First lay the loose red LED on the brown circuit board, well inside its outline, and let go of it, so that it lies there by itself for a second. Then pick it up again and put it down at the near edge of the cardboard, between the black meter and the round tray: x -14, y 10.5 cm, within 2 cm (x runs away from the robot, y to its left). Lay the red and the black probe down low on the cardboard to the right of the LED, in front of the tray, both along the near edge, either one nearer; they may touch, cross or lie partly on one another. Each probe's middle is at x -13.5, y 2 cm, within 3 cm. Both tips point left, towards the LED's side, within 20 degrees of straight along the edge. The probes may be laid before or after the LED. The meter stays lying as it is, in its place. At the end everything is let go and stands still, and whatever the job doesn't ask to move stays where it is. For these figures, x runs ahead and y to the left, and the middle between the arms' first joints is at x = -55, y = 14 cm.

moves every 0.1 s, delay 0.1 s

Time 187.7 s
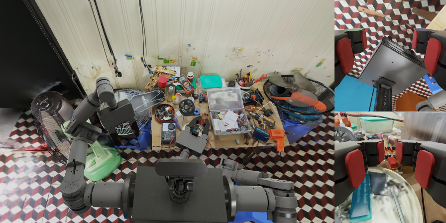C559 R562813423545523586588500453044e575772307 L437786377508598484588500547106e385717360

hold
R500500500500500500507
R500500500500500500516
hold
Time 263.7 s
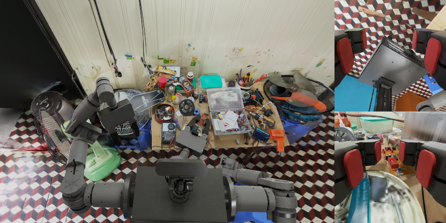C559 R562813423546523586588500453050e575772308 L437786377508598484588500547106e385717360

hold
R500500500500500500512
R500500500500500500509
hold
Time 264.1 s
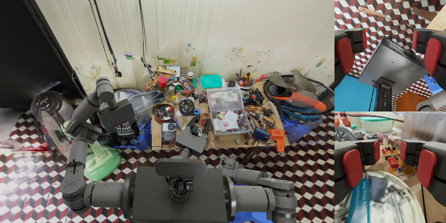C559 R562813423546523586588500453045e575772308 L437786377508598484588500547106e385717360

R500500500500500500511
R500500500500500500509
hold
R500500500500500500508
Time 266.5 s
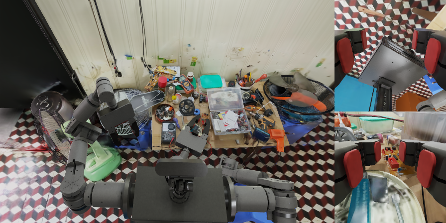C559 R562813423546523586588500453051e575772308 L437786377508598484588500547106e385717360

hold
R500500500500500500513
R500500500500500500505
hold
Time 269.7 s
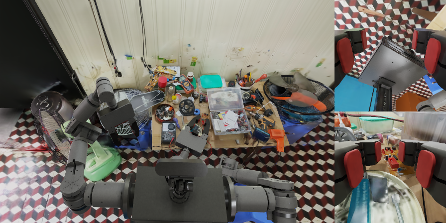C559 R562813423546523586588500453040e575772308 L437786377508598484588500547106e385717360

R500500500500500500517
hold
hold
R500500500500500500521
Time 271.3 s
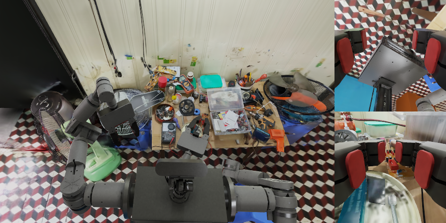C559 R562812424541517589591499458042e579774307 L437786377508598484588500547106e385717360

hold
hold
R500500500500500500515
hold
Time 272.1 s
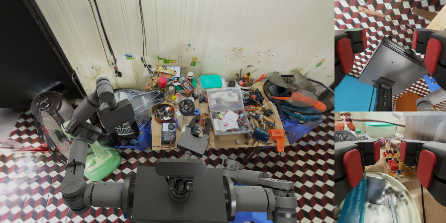C559 R562812424542516590591500458044e579774307 L437786377508598484588500547106e385717360

R501500500500500500511
R501500500500500500506
hold
R500501500500500500509
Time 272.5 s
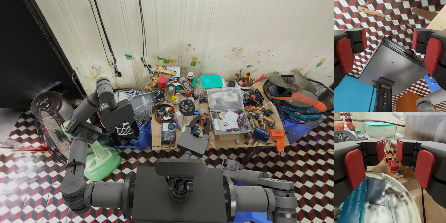C559 R562812424541516590591500458041e579774307 L437786377508598484588500547106e385717360

R500501500500500500510
hold
R500500500500500500506
R500500500500500500512
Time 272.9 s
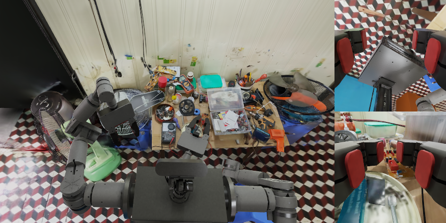C559 R562812424541516590591500458045e579774307 L437786377508598484588500547106e385717360

hold
R500500500500500500507
R500500500500500500513
hold
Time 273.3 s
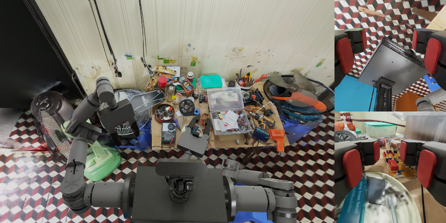C559 R562812424541516590591500458053e579774307 L437786377508598484588500547106e385717360

R500500500500500500505
R500500500500500500515
hold
hold
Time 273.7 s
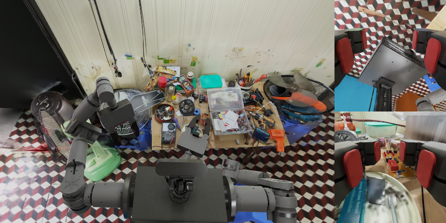C559 R562812424541516590591500458039e579774307 L437786377508598484588500547106e385717360

R500500500500500500515
hold
hold
R500500500500500500511
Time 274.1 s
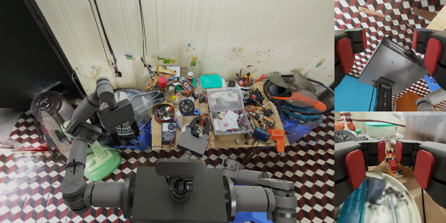C559 R562812424541516590591500458032e579774307 L437786377508598484588500547106e385717360

R500500500500500500506
hold
R500500500500500500514
R500500500500500500506
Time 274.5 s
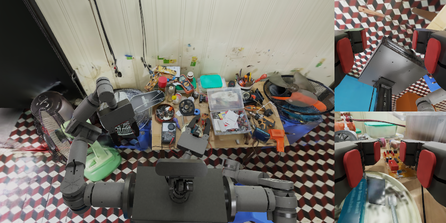C559 R562812424541516590591500458052e579774307 L437786377508598484588500547106e385717360

hold
R500500500500500500513
R500500500500500500512
hold
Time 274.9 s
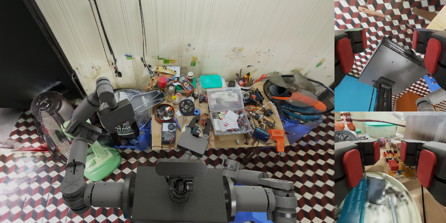C559 R562812424541516590591500458046e579774307 L437786377508598484588500547106e385717360

R500500500500500500509
R500500500500500500511
hold
hold
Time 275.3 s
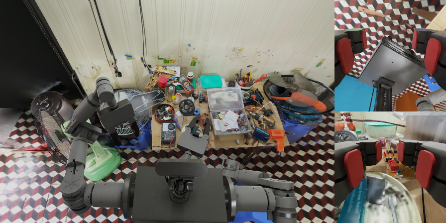C559 R562812424541516590591500458044e579774307 L437786377508598484588500547106e385717360

R500500500500500500515
hold
hold
R500500500500500500514
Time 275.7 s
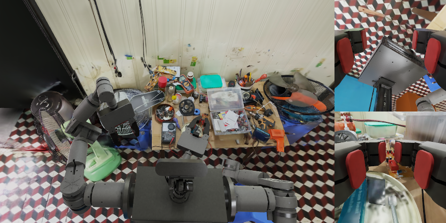C559 R562812424541516590591500458041e579774307 L437786377508598484588500547106e385717360

hold
hold
R500500500500500500512
R500500500500500500505
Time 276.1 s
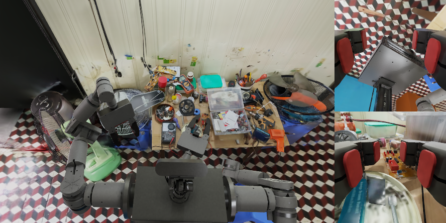C559 R562812424541516590591500458052e579774307 L437786377508598484588500547106e385717360

hold
R500500500500500500515
hold
hold
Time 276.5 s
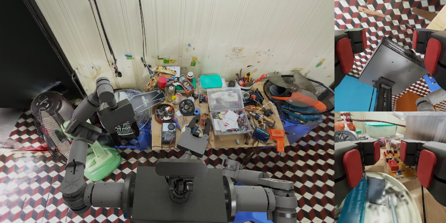C559 R562812424541516590591500458046e579774307 L437786377508598484588500547106e385717360

R500500500500500500507
R500500500500500500515
hold
R500500500500500500505
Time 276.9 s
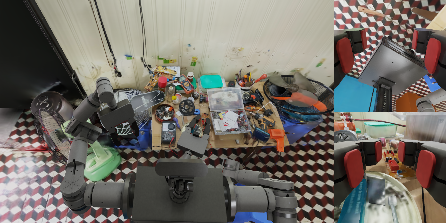C559 R562812424541516590591500458046e579774307 L437786377508598484588500547106e385717360

R500500500500500500519
hold
R500500500500500500506
R500500500500500500517
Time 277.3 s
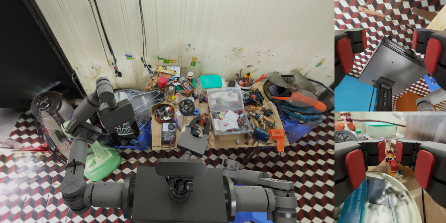C559 R562812424541516590591500458033e579774307 L437786377508598484588500547106e385717360

hold
R500500500500500500505
R500500500500500500519
hold
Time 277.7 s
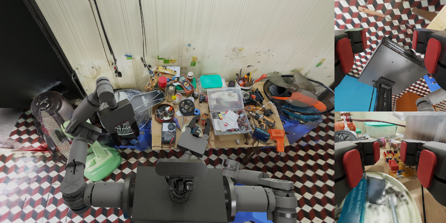C559 R562812424541516590591500458050e579774307 L437786377508598484588500547106e385717360

R500500500500500500507
R500500500500500500520
hold
R500500500500500500505
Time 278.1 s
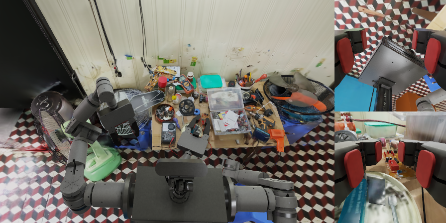C559 R562812424541516590591500458037e579774307 L437786377508598484588500547106e385717360

R500500500500500500519
hold
hold
R500500500500500500513
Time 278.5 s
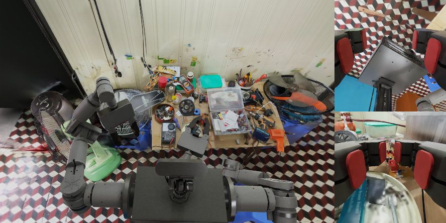C559 R562812424541516590591500458040e579774307 L437786377508598484588500547106e385717360

hold
hold
R500500500500500500513
hold
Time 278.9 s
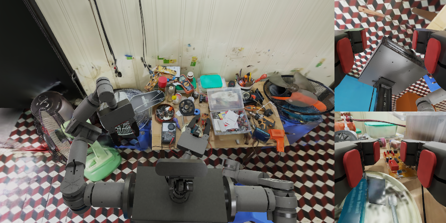C559 R562812424541516590591500458051e579774307 L437786377508598484588500547106e385717360

hold
R501500499500500500516
R502500499500500500494
hold
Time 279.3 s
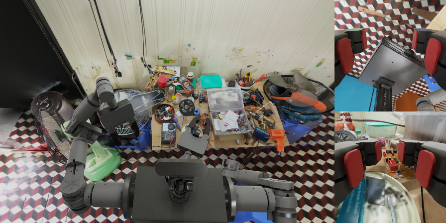C559 R562812424541516590591500458046e579774307 L437786377508598484588500547106e385717360

R501501500500500500511
R502501499
R501502499
R501503500499500500516
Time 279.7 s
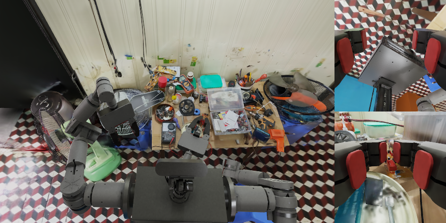C559 R563813424542516590591500458036e580775307 L437786377508598484588500547106e385717360

R500501500500500500495
R500500500500500500508
R500500500500500500517
hold
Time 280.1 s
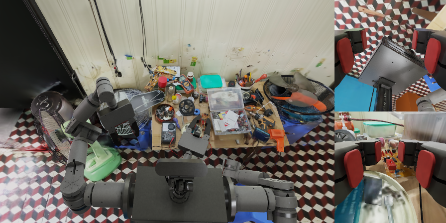C559 R563813424542516590591500458042e580775307 L437786377508598484588500547106e385717360

R500500500500500500507
R500500500500500500513
hold
R500500500500500500508
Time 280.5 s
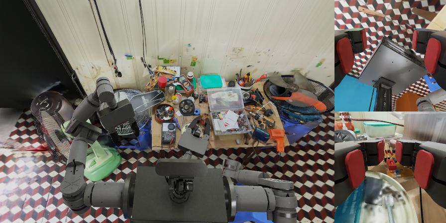C559 R563813424541516590591500458033e580775307 L437786377508598484588500547106e385717360

R500500500500500500512
hold
R500500500500500500509
R500500500500500500513
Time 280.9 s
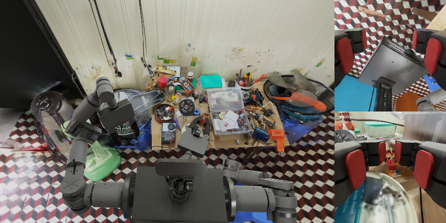C559 R563813424541516590591500458029e580775307 L437786377508598484588500547106e385717360

hold
R500500500500500500508
R500500500500500500520
hold
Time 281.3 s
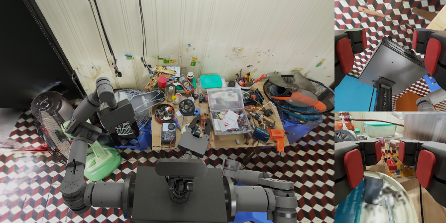C559 R563813424541516590591500458042e580775307 L437786377508598484588500547106e385717360

R500500500500500500507
R500500500500500500521
hold
R500500500500500500507
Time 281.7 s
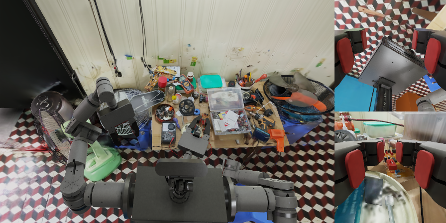C559 R563813424541516590591500458030e580775307 L437786377508598484588500547106e385717360

R500500500500500500522
hold
R500500500500500500507
R500500500500500500521
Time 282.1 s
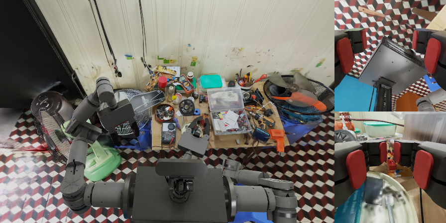C559 R563813424541516590591500458036e580775307 L437786377508598484588500547106e385717360

hold
R500500500500500500508
R500500500500500500513
hold
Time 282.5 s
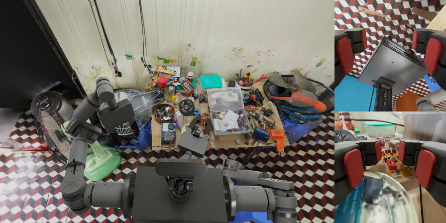C559 R563813424541516590591500458039e580775307 L437786377508598484588500547106e385717360

R500500500500500500509
R500500500500500500514
hold
R500500500500500500514
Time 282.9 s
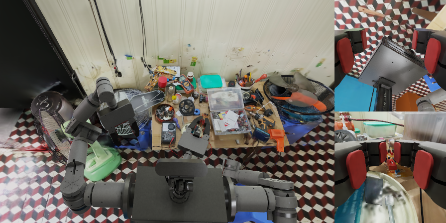C559 R563813424541516590591500458035e580775307 L437786377508598484588500547106e385717360

R500500500500500500510
hold
R500500500500500500517
R500500500500500500506
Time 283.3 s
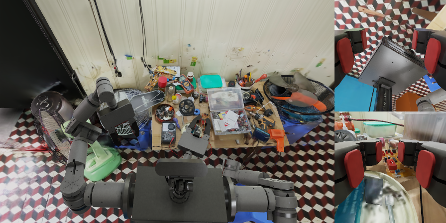C559 R563813424541516590591500458045e580775307 L437786377508598484588500547106e385717360

hold
R500500500500500500514
R500500500500500500505
hold
